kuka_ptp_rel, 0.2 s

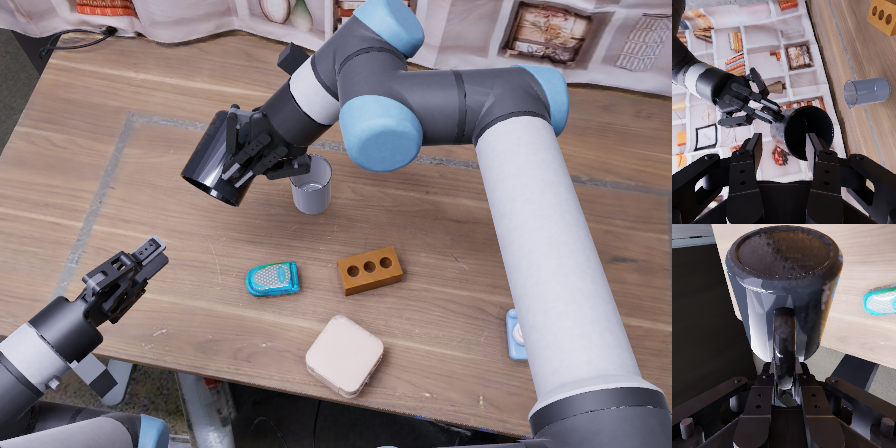R joints -166 -70 79 -88 -48 10, 506 182 314, -30 62 -73, -11 -78 -61, 11. L joints -178 -83 158 -249 -122 101, 373 262 299, 86 -51 -8, 1 16 -99, 40. Camera 93 -21 1045, 44 8 -90, 17 -99 0

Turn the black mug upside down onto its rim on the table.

R: PTP_REL {A1 1.77, A2 0.15, A3 5.21, A4 -13.74, A5 -2.78, A6 -4.93}
R: GRIP(0.0)
L: PTP_REL {A1 -0.02, A2 0.16, A3 0.10, A4 -0.30, A5 0.02, A6 0.00}
L: GRIP(40.2)
